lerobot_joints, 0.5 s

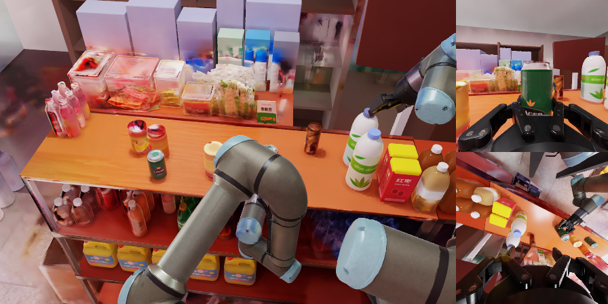R joints 46 -127 112 -94 -70 -40, 373 -352 415, 46 5 -89, -2 100 4, 88. L joints 33 -29 115 94 -65 -179, 555 -96 91, 84 -54 -1, -54 -84 0, 63. Camera -331 309 1094, 69 -20 -70, -28 -96 0
{"right_j1.pos": 45.9, "right_j2.pos": -126.7, "right_j3.pos": 111.7, "right_j4.pos": -94.5, "right_j5.pos": -69.7, "right_j6.pos": -40.4, "right_grip.pos": 100, "left_j1.pos": 32.9, "left_j2.pos": -29.4, "left_j3.pos": 115.3, "left_j4.pos": 94.0, "left_j5.pos": -65.2, "left_j6.pos": -179.4, "left_grip.pos": 72}

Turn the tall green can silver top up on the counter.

{"right_j1.pos": 45.9, "right_j2.pos": -126.7, "right_j3.pos": 111.7, "right_j4.pos": -94.5, "right_j5.pos": -69.7, "right_j6.pos": -40.4, "right_grip.pos": 100, "left_j1.pos": 32.8, "left_j2.pos": -28.5, "left_j3.pos": 114.7, "left_j4.pos": 93.6, "left_j5.pos": -65.2, "left_j6.pos": -179.4, "left_grip.pos": 26}
